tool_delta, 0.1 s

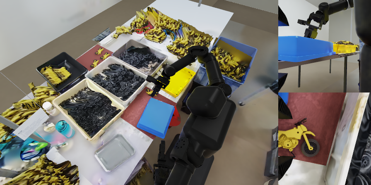R 119 1116 768, -32 94 11, 34 0 94, 71. L 171 1103 318, 13 0 99, 1 100 0, 85. Camera 1132, 0 82 57, 100 0 0

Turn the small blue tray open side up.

R499500470500501500501 L501500523500500500501
